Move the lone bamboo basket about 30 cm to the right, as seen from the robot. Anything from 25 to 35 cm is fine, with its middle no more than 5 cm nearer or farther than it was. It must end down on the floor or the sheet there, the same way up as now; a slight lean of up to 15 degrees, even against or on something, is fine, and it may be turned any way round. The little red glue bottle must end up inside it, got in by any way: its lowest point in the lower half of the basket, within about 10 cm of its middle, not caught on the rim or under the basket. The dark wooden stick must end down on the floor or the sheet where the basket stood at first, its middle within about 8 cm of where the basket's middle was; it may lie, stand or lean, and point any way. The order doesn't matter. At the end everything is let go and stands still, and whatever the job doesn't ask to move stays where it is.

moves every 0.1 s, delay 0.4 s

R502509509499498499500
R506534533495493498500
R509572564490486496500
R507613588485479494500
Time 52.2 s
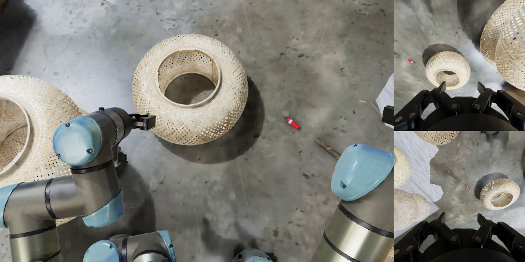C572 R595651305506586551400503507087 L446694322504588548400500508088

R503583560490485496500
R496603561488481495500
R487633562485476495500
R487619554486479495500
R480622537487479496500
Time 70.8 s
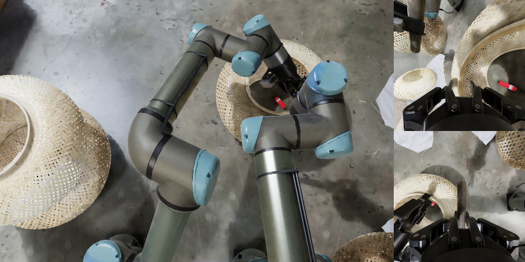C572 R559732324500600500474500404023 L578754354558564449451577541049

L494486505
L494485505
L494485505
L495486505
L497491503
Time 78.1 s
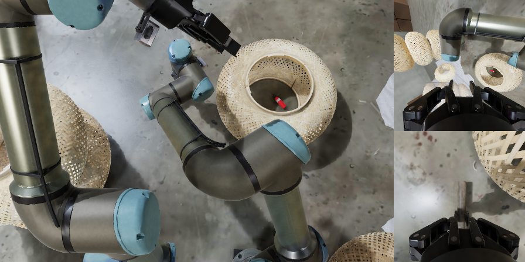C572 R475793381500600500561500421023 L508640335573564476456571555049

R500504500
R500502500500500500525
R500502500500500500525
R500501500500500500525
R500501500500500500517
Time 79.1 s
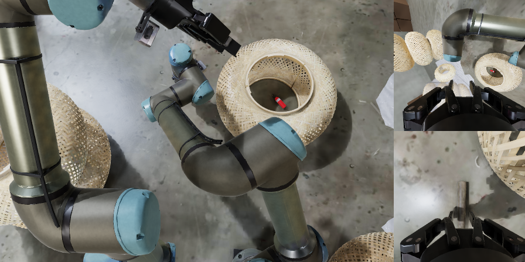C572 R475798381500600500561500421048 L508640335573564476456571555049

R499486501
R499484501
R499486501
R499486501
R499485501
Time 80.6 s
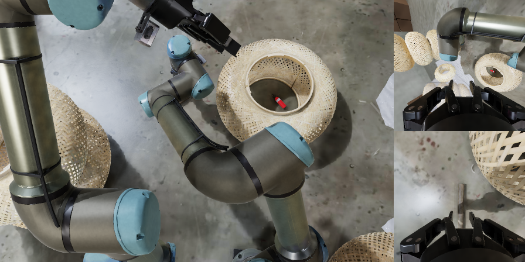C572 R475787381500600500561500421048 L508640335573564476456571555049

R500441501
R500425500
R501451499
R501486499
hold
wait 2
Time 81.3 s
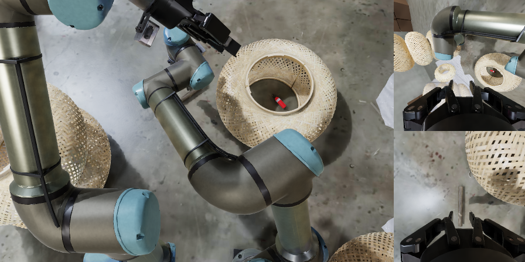C572 R475766381500600500561500421048 L508640335573564476456571555049

hold
hold
hold
hold
hold
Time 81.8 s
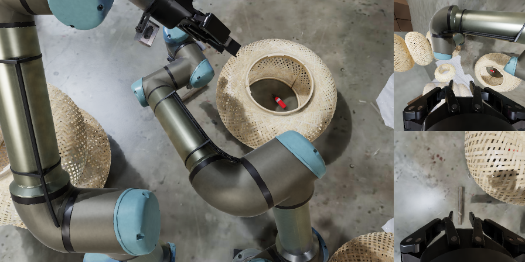C572 R475766381500600500561500421048 L508640335573564476456571555049

hold
hold
hold
hold
hold
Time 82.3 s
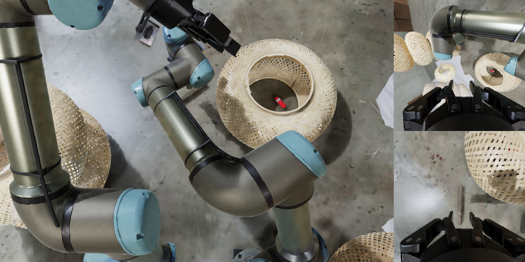C572 R475766381500600500561500421048 L508640335573564476456571555049

hold
hold
hold
hold
hold
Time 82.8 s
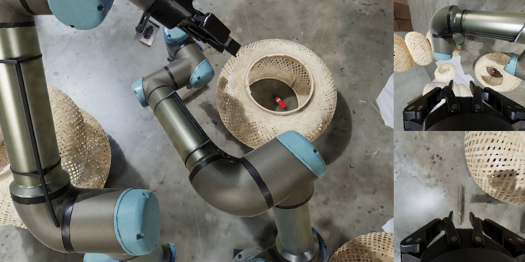C572 R475766381500600500561500421048 L508640335573564476456571555049

done
